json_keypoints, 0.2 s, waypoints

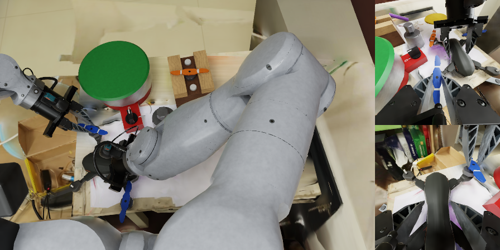R 302 39 24, 23 59 -77, 93 -36 0, 56. L 404 92 52, -25 -62 -74, -90 42 -6, 18. Camera -19 -193 876, 44 3 -90, -8 -99 -7
{"right": {"points": [274.4, -31.4, 116.4, 266.5, 53.1, 23.5, 337.1, 25.8, 23.5]}, "left": {"points": [433.2, 167.2, 141.5, 386.6, 100.3, 51.4, 420.7, 84.4, 53.5]}}

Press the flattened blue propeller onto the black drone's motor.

{"right": {"points": [274.4, -31.3, 116.4, 273.6, 50.5, 23.5, 330.1, 28.7, 23.6]}, "left": {"points": [430.9, 164.9, 139.1, 390.3, 95.7, 49.1, 412.3, 85.3, 50.4]}}
